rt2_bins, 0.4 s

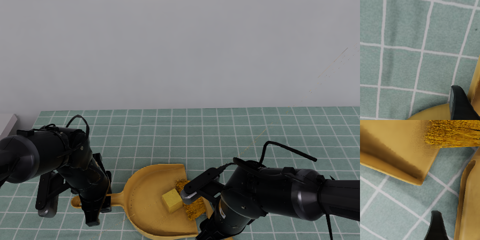R 247 -15 32, 11 6 -99, 59 -81 2, 56. L 298 236 58, 9 -6 -99, 98 16 8, 28. Camera 32 58 591, 69 3 -73, 1 -100 -2

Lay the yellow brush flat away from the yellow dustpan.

0 127 128 123 128 128 128 111 128 128 128 128 128 128 255
